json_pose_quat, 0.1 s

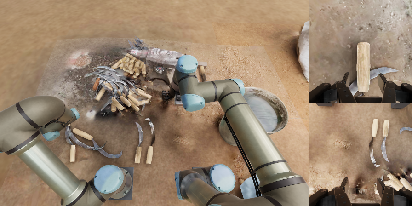R 363 -52 464, 10 7 -99, 1 100 7, 58. L 426 736 95, 34 6 -94, 77 -60 24, 58. Camera -87 48 1197, 52 0 -86, -1 -100 0
{"right": {"position": [0.363, -0.052, 0.464], "rotation": [0.048, 0.007, 0.998, 0.036], "gripper": 0.058}, "left": {"position": [0.426, 0.736, 0.095], "rotation": [0.049, 0.878, 0.446, 0.170], "gripper": 0.058}}

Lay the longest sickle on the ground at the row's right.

{"left": {"position": [0.431, 0.736, 0.083], "rotation": [0.050, 0.878, 0.445, 0.170]}}
